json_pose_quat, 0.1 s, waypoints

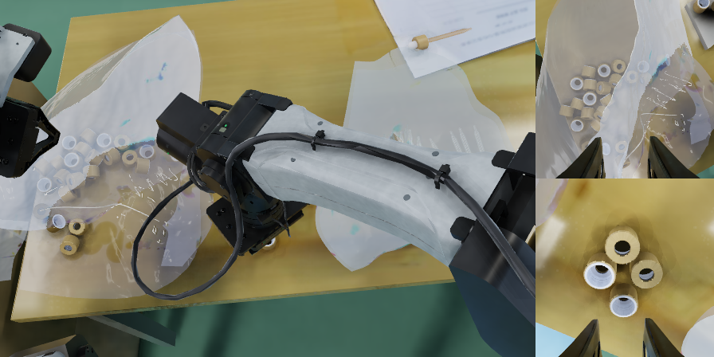R 196 47 54, -1 1 -100, 64 -77 -2, 28. L 255 280 202, 41 -17 -89, -34 -94 2, 29. Camera 0 1 700, 38 6 -92, 3 -100 -5
{"right": {"position": [0.196, 0.047, 0.054], "rotation": [0.008, -0.941, -0.339, 0.004], "gripper": 0.028}, "left": {"position": [0.255, 0.280, 0.202], "rotation": [0.051, 0.959, -0.166, 0.224], "gripper": 0.029}}

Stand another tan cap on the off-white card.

{"right": {"position": [0.194, 0.042, 0.052], "rotation": [-0.004, -0.941, -0.337, 0.008], "gripper": 0.029}, "left": {"position": [0.258, 0.278, 0.210], "rotation": [0.046, 0.953, -0.171, 0.246], "gripper": 0.028}}
